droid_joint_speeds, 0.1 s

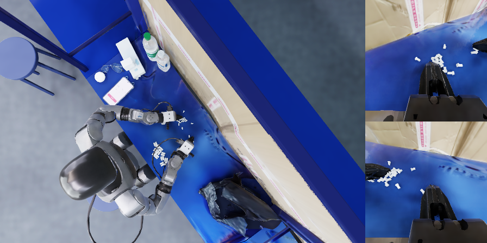R joints -10 -27 25 -12 33 26 -15, 315 -101 13, 83 26 -49, 30 -95 1, 0. L joints -27 33 -42 -4 -40 24 16, 329 21 8, 75 -46 -48, -52 -85 1, 0. Camera 294 -46 1003, 3 4 -100, 81 -59 0

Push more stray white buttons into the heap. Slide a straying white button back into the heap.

[0.06, -0.14, -0.09, 0.05, 0.04, -0.10, 0.19, 1.00, 0.11, 0.14, 0.08, -0.21, -0.09, 0.10, 0.08, 1.00]
